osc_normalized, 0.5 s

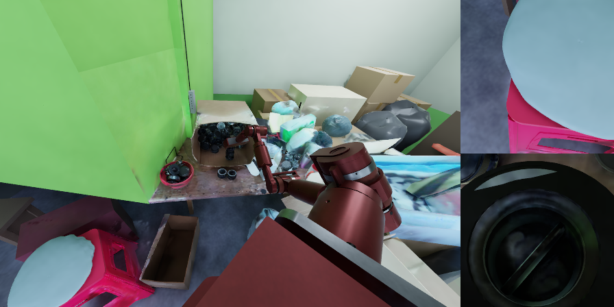R 605 -662 126, 57 -23 -79, -40 -92 -2, 60. L 584 410 30, 74 1 -68, 1 -100 -1, 74. Base. Head -47 43. Camera 103 -55 739, 48 -58 -65, -73 -68 7

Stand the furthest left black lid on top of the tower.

[0.007, -0.003, -0.006, -0.006, -0.008, 0.000, -1.00, 0.000, 0.000, 0.000, 0.000, 0.000, 0.000, -1.00, 0.000, 0.000, 0.000, 0.000, 0.000]
